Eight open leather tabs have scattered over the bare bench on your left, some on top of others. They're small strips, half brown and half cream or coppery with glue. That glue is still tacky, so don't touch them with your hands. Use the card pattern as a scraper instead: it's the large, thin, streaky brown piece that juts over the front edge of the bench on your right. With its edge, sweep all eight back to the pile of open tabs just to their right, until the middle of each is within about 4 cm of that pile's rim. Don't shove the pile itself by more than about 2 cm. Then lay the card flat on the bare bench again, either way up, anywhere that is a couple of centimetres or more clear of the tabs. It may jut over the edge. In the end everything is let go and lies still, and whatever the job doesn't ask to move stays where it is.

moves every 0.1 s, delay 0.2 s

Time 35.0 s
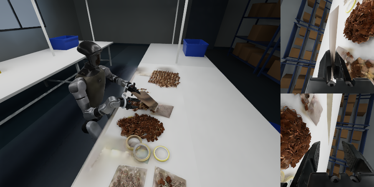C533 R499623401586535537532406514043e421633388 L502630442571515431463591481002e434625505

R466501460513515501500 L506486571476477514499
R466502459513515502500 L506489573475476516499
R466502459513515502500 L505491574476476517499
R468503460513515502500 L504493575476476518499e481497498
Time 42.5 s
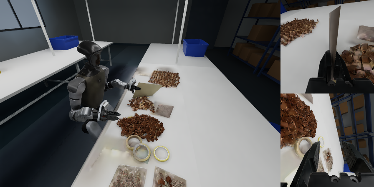C533 R473623371596526512529410468043e397635390 L503643482591533523518517403002e421638484

L485473525510503500499
L479480527517505499499
L470495527526508499499
L468500524528510496499
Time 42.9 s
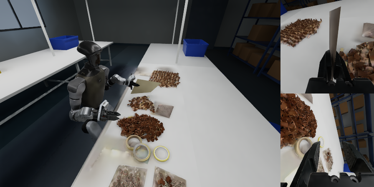C533 R473623371596526512529410468043e397635390 L499638491589537525515527405002e421634490

L467503527533512494499
L469503526536514494499
L468504525537515495499
L466507525538515497499
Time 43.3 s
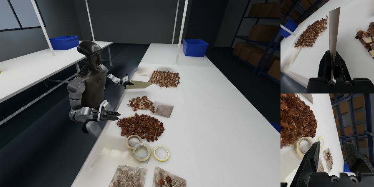C533 R473623371596526512529410468043e397635390 L484642504591531529505560420002e402615504

L464512525538513498499
L462517525538512499499
L461531521536508499499
L459543518534504499499
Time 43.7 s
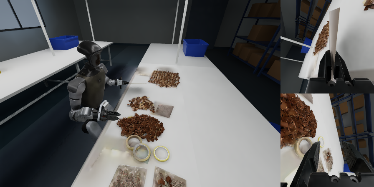C533 R473623371596526512529410468043e397635390 L472645514595516526497590456002e396606504

L466547511527501499499
L470545507522501501499
L479536504512501502499
L486529502506501503500
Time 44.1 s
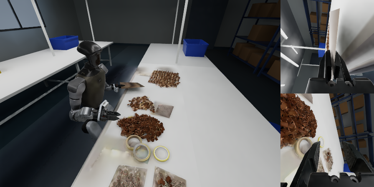C533 R473623371596526512529410468043e397635390 L462658520596502527501600491002e398615501

L490519501502501503500
L492513501
L493507501
L495504500
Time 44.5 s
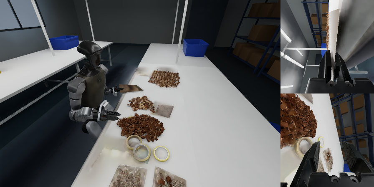C533 R473623371596526512529410468043e397635390 L459667521596500527500600500002e404623499

L495502500
L496502499
L496502499
L496502499
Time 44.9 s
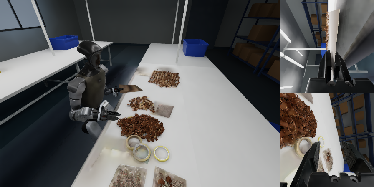C533 R473623371596526512529410468043e397635390 L458668521596501527499600500002e404623499

L497502500
L497502500
L498502500
L498501500
hold
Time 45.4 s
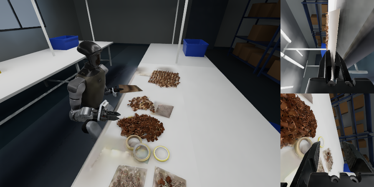C533 R473623371596526512529410468043e397635390 L458668521596501527499600500002e404623499

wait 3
L500500500500500500540
L500500500500500500540
L499498501501499498531
L499497501501499498512
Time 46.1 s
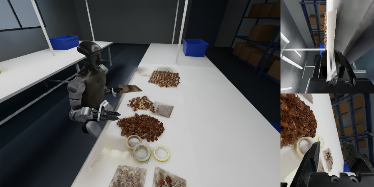C533 R473623371596526512529410468043e397635390 L457669521596503526497600499023e404623499

L494498499500500500500
L490498496
L481498493499500502500
L476499491499500503500
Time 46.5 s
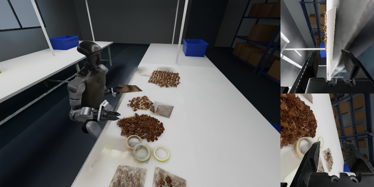C533 R473623371596526512529410468043e397635390 L455669521596503527497600500044e403623499

L474498490499500503500
L475498490499501502500
L481498492499501502500
L486499494e491497492
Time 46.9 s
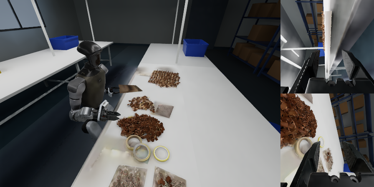C533 R473623371596526512529410468043e397635390 L446669518596509528492600498044e398620497

L493499496e494500493
L498499498
hold
hold
